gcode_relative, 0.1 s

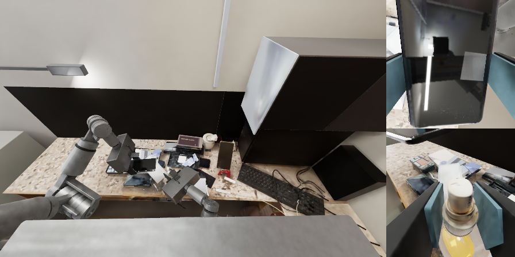R 387 109 140, 63 65 -42, 72 -70 -1, 26. L 415 277 178, -6 -22 -97, -99 -10 8, 74. Base. Camera 72 1 774, 71 -2 -70, -2 -100 2

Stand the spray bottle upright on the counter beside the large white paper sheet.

T1 G91 G1 X0.4 Y6.7 Z-6.7 A-0.1 B0.0 C0.1 S19.7
T2 G91 G1 X0.0 Y0.0 Z0.0 A0.0 B0.0 C0.0 S66.7
